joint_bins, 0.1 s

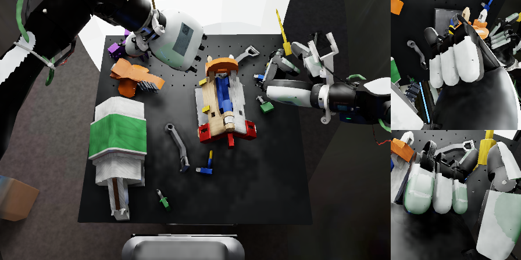R joints -34 -66 87 -88 38 -103, 589 -182 109, 90 -11 -41, 10 -88 46, 12, tips 41 90 66, 43 55 74, 23 76 1, 39 72 -12, 53 71 -25. L joints -5 -87 103 147 -72 -23, 539 104 154, -9 42 -90, -6 -91 -42, 64, tips 31 -118 78, 35 -30 87, 15 -76 10, 30 -76 -4, 44 -76 -15. Camera 144 0 700, 39 3 -92, 2 -100 -3

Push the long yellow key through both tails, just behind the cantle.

130 127 132 115 129 119 0 128 128 128 128 128 128 128 128 128 128 128 128 128 128 128 128 128 128 128 128 128 190 128 128 128 128 128 128 128 128 128 128 128 128 128 128 128
